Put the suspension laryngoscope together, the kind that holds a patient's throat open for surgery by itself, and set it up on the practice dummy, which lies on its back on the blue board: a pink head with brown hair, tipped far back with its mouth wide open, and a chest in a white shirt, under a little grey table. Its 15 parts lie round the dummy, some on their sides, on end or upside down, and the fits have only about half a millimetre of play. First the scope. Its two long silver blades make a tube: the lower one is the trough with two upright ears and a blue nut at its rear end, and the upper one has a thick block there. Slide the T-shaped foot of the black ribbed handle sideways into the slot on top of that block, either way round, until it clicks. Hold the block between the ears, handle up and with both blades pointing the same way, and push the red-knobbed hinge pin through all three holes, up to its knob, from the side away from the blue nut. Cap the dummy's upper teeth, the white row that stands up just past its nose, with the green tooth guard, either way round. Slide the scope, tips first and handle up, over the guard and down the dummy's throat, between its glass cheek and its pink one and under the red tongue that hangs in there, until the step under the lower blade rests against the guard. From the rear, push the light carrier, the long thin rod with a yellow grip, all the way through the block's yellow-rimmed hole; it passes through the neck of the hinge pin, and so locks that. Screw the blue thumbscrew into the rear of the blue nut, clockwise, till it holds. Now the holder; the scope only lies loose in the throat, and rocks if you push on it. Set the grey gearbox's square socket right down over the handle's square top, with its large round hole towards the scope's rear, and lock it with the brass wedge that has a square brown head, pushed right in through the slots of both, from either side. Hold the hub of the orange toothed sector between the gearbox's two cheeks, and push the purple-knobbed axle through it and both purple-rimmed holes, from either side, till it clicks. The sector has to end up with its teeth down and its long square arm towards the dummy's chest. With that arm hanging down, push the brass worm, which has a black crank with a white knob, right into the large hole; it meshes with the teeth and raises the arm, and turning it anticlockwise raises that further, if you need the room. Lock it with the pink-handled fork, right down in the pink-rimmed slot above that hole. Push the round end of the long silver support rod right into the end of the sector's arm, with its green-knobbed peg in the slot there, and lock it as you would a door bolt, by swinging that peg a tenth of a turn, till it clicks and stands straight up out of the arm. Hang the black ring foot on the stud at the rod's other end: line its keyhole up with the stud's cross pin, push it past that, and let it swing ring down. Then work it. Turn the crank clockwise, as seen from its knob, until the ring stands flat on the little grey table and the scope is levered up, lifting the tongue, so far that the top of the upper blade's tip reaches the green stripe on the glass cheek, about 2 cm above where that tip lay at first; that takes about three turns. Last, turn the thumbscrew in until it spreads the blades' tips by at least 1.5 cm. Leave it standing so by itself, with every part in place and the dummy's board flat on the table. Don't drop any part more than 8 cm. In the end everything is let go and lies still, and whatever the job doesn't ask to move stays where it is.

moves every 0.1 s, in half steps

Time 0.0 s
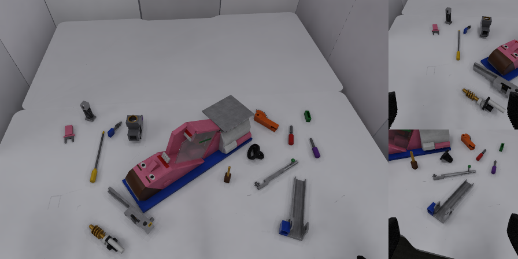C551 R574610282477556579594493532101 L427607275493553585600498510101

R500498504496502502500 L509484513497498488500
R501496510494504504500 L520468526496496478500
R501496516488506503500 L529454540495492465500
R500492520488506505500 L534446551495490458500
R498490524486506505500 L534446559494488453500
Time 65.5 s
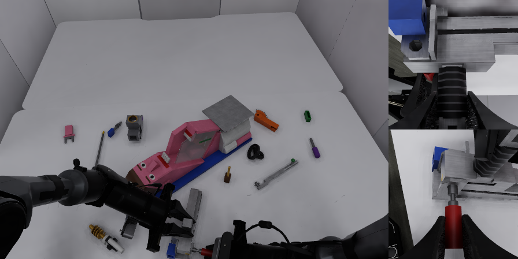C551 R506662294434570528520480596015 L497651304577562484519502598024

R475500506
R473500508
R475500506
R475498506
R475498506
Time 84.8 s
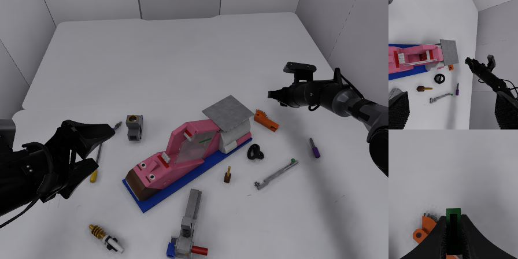C551 R566646404490572569599515499012 L461588316552546572549415518078

R425426484529496516490 L543484515479508482500
R425426480527496518490 L543484515479508482500
R426426474527496518490 L541488515479510484500
R428426470527496520490 L541490513481510486500
R430426469527496520490 L541492511479510484500
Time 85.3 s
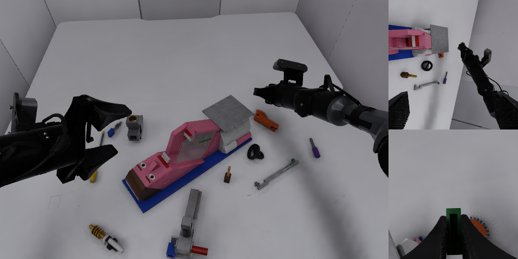C551 R551636399480558579596526505012 L469584322560548564540413527078

R433426465527494520490 L543492511479510484500
R435426459525492520490 L545490512479510484500
R437426457524494522490 L545490512477510484500
R440428451524492522490 L545492510477508486500
R442428447524490522490 L548494508477508486500
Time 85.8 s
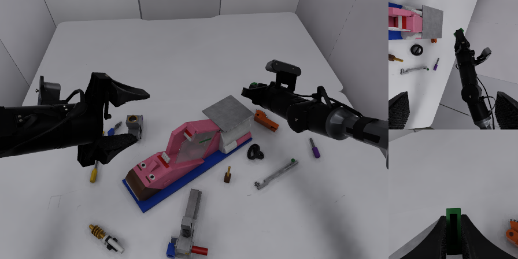C551 R539625391470543585592538513012 L477581327567548556532413537078

R446428446522492524490 L548494508477510486500
R448428442522490524490 L546496508477510488500
R451428438522490522490 L546498506477510488500
R453430436520490524490 L548498504477510488500
R457432432520490526490 L548498504477510488500
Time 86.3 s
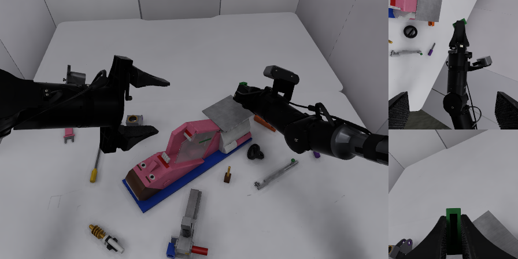C551 R528614379459527587584549524012 L485580331574549546527416547078

R461434431520488526490 L550500504475510488500
R465434429520488528490 L548500502475510490500
R468436425518488527490 L550502500475510490500
R470436421518486527490 L550504500475510490500
R472438420518486525490 L550506498475510492500
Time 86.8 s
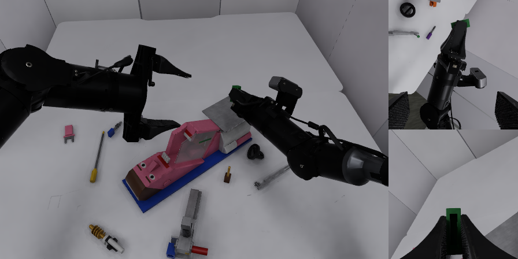C551 R521605365449510586572560535012 L494580334579550536523422558078

R478440418516486525490 L554508498475510492500
R480440416516486525490 L556510496475510492500
R486446421514486525490 L554510496476508494500
R490456443511490519490 L541508493482506495500
R496462452509492517490 L535512493486506497500
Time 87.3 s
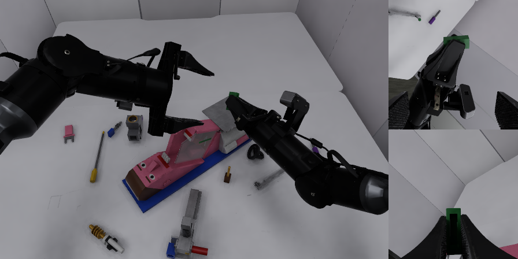C551 R518596351442496581559567545012 L504581336582550526522429567078

R499466456509492515490 L531514492492506499500
R501470456509492515490 L531514494494504500500
R501472462507494513490 L529512494494504500500
R499474466507494511490 L522510498
R498476470507494509490 L518508497
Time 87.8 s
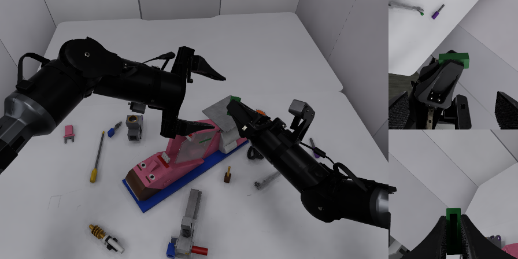C551 R517593344440489579552570549012 L509584336583551523523431569078

R500478474505496508490 L516506497
R500480474505496508490 L516506497
R500480476505496508490 L514506497
R502480478505496508490 L514506497
R503482484504498506490 L510506497
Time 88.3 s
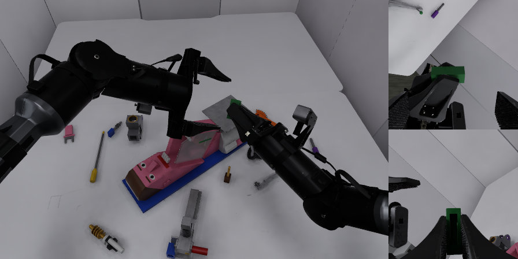C551 R517592341438485577548571552012 L511585337583551523523431569078

R503484488 L506504496
R503486490 L504502494
R503488492 L502502494
R502490494 L502502494
R502490494 L502502496
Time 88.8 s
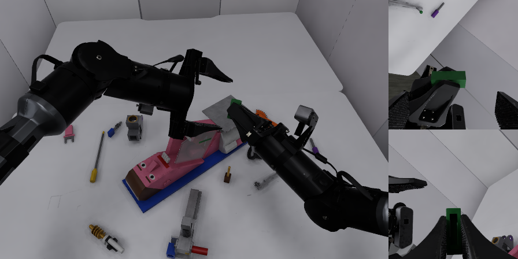C551 R517591340438484577547571552012 L512585337583551523523431569078

R502492494
R502494496
hold
hold
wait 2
L510506503498502500500
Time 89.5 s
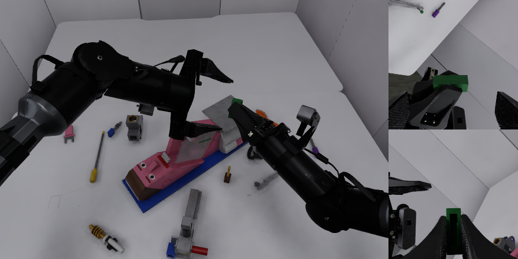C551 R517590339438483577546571553012 L512585336583551522523432569078

L519514508
L518512505
L517514507
L517510509
L517510509
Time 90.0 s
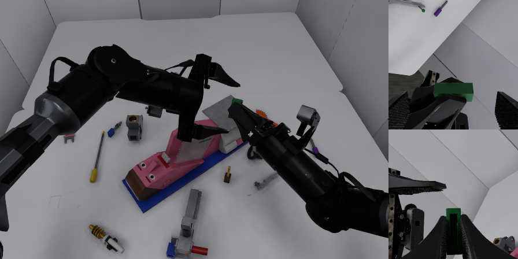C551 R517590339438483577546571553012 L516589337583552521524433570078

L513506507
L512504507
L512504507
L513506507
L515508507
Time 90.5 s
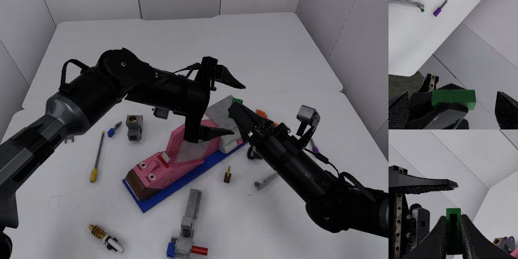C551 R517590339438483577546571553012 L518590338583551521524433570078

L512504507
L506502506
L502500504
L502498504
L502498504
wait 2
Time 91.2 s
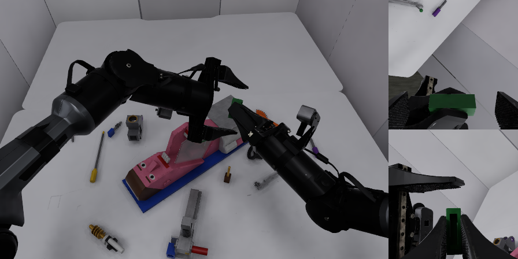C551 R517590339438483577546571553012 L520591338583551521524433570078

L500500502500500502460
L500500500500500502460
L500500500500500500460
L500500498498502500460
L500500500498500500464
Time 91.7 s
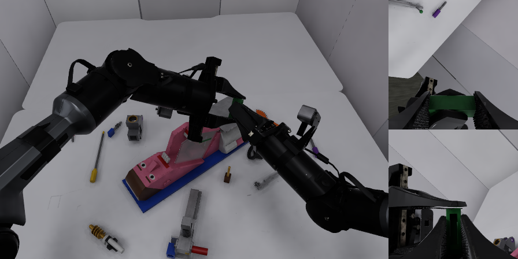C551 R517589340438483577546571553012 L520591339583552521524433570037

L500500498498500500464
L498500498500500500464
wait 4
R500502500500500500514
R500502500500500500514
R500502500500500500510
hold
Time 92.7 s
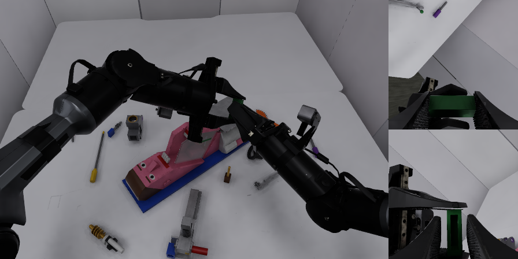C551 R517589340438483577546571553024 L520591339583552521525433570037

hold
hold
R507496490502500500500
R514490481504500502500
R522498474502500502500
R524506470500500500500
